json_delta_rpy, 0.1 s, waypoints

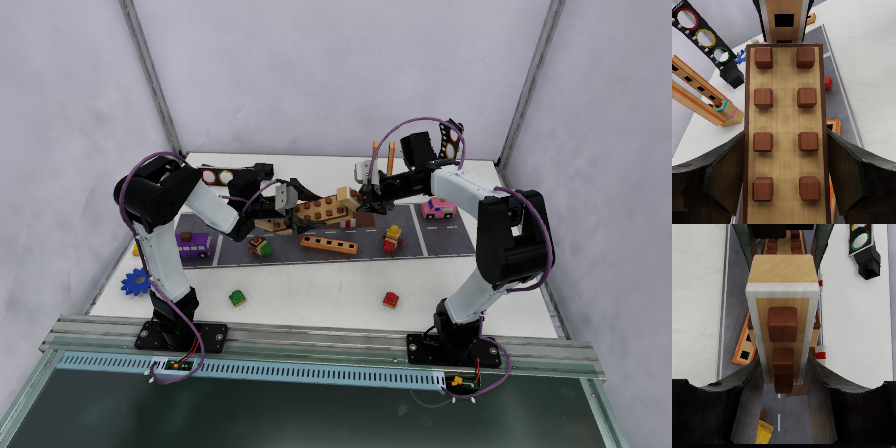R 280 -88 191, 14 89 -44, 87 10 48, 31. L 294 7 148, 11 -99 -1, -87 -10 -48, 63. Camera -459 -83 819, 72 5 -69, 6 -100 -1

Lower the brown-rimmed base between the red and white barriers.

{"right": {"position": {"x": -6.0, "y": 10.8, "z": -5.7}, "rotation": {"roll": 0.9, "pitch": 1.5, "yaw": 2.3}, "grip": 0.00}, "left": {"position": {"x": -12.3, "y": -10.5, "z": 23.2}, "rotation": {"roll": -2.5, "pitch": -5.2, "yaw": -3.9}, "grip": 0.25}}
